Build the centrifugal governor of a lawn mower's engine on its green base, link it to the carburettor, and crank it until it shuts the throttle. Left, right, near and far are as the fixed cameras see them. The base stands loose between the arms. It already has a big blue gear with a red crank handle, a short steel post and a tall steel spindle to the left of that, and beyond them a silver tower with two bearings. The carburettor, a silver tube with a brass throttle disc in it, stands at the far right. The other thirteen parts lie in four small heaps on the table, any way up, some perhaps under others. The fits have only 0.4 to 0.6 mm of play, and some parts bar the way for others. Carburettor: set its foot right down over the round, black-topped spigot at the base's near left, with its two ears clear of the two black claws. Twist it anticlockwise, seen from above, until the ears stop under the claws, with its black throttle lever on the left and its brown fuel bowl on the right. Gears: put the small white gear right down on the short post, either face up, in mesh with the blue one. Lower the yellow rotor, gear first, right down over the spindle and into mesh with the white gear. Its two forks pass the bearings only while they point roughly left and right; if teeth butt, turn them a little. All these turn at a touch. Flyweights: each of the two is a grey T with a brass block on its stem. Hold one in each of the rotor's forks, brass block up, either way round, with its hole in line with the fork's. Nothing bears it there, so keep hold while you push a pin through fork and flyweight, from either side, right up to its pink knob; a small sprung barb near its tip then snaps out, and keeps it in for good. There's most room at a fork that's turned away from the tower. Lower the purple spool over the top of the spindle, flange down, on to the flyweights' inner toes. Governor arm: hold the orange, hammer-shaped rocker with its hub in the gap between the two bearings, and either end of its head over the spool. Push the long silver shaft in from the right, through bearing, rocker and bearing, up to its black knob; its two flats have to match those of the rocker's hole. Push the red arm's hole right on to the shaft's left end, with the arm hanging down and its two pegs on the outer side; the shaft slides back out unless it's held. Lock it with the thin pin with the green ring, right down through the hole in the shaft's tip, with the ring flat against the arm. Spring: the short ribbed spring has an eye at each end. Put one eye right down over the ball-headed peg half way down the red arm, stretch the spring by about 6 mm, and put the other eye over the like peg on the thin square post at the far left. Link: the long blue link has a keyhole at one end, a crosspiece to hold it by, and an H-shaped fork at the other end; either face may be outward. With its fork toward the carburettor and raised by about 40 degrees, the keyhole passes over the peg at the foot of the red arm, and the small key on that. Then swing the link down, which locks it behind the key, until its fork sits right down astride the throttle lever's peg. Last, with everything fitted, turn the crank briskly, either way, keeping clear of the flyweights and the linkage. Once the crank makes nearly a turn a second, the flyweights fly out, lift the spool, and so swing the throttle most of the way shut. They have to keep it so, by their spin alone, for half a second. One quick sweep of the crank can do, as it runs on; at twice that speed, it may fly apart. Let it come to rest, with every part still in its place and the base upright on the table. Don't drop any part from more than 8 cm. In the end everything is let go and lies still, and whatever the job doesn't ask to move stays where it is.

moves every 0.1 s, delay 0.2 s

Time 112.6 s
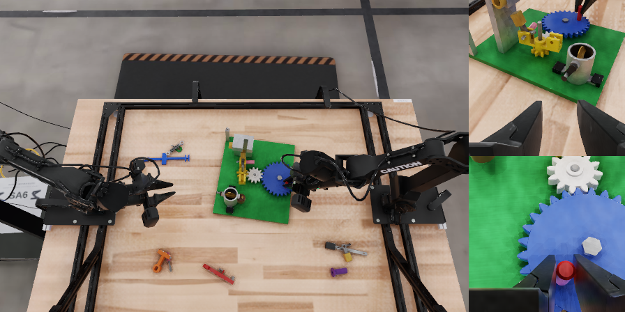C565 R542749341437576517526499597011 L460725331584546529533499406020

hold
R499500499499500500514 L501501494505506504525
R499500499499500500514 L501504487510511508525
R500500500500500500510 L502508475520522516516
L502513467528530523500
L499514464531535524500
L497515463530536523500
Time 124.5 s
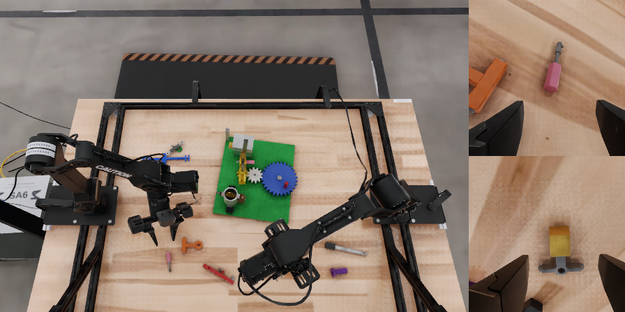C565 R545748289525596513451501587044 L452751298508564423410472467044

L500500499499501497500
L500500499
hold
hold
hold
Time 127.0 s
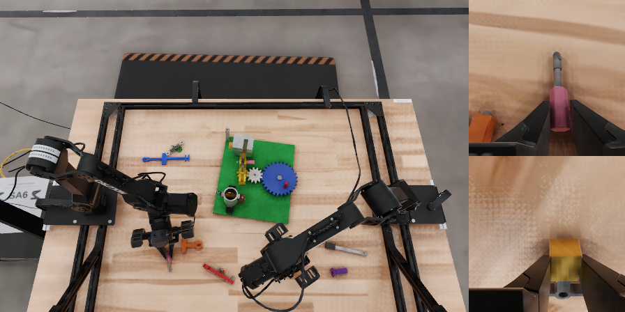C565 R548759291529594519446500584018 L453759289511570430401500484011

hold
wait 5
R500495500 L500495500
R500490500 L500489500
R500481500 L500480500
R500475500 L499475500
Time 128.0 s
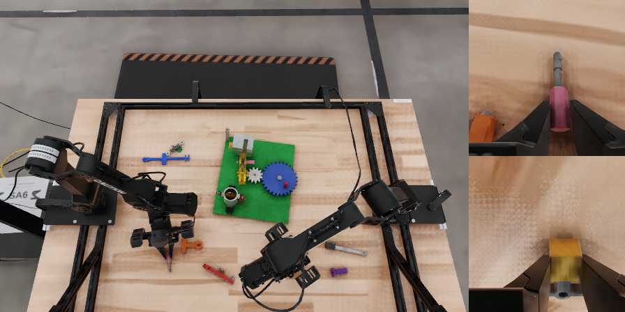C565 R548758291529594519446500584018 L453758289511570430401500484011

R501479500 L500480500
R500486500 L500487500
R500494500 L500494500
L500498500
hold
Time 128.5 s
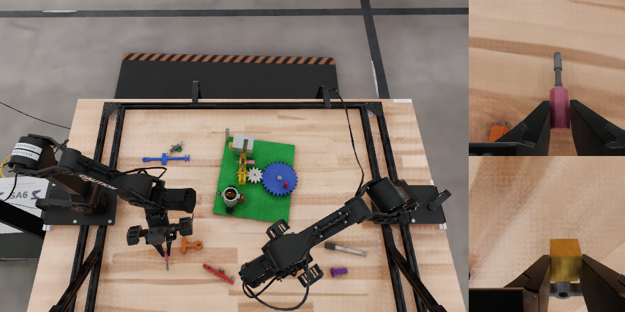C565 R548749291529594519446500584018 L453749289511570430401500484011

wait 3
R496497505497501505490 L509495506502496498490
R493494510494503510490 L519490511504492496490
R487488522489506522490 L535481524507482493490
R483484530485508532490 L546473533509475491490
R477484536485509538490 L548470542509470490490
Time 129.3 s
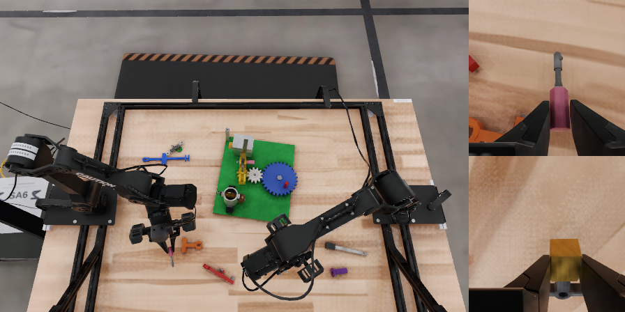C565 R547747293523596515448499585018 L457747291516572432402503479011

R474487537487510540490 L545471546508469490490
R470489537491509539490 L541478552506466491490
R466490537493509537490 L538483557505463491490
R463490538496509534490 L530494562503461491490
R463489539498509532490 L524503566502460492490
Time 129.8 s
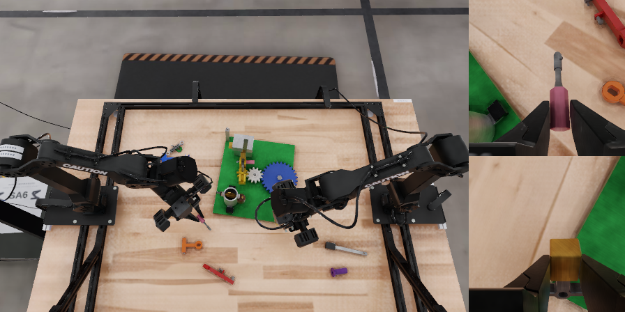C565 R533740312456590495467489594018 L481734315559574466431524432011

R465488542501509531490 L514514566500461492490
R466487543503508530490 L507519566500461491490
R472488545504508528490 L507521541500475495490
R477486547505509527490 L514517516499489498490
R484498532504506517490 L513511501
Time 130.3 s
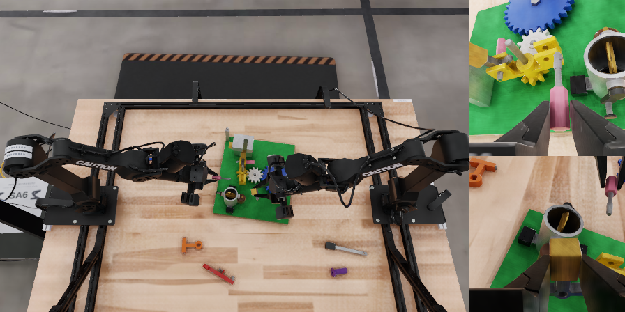C565 R517735330418557503488478597018 L489738344575565511486532406011

R488509516502503509490 L508507499
R492510505501501503490 L504503499
R495508502
R498504501
hold
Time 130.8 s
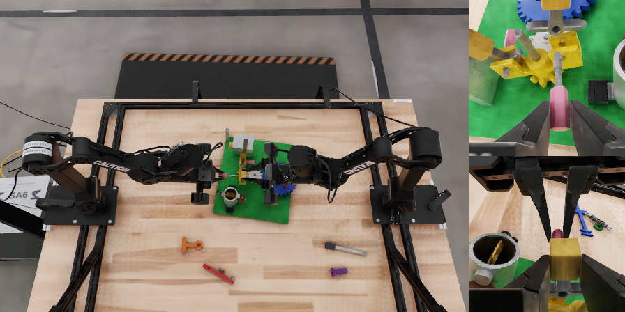C565 R509735344406533513503472596018 L494743347575564518496532405011

hold
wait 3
R500501501 L500502500
R499502500 L500504500
R500502501500501501490 L500505500
L500504500
